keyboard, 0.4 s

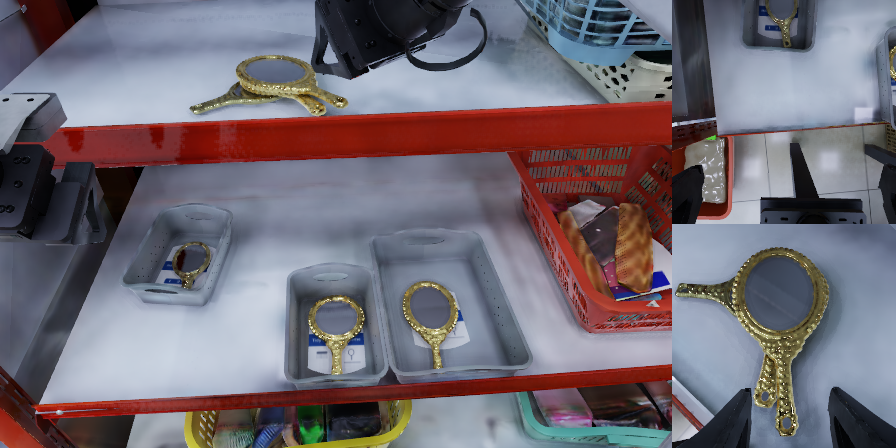R -1 166 436, -52 63 58, 75 1 66, 39. L -265 258 288, 1 90 43, 100 0 -3, 90. Camera 567, -1 66 75, 100 2 0

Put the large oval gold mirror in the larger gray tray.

R> f3 k1 l1 x1
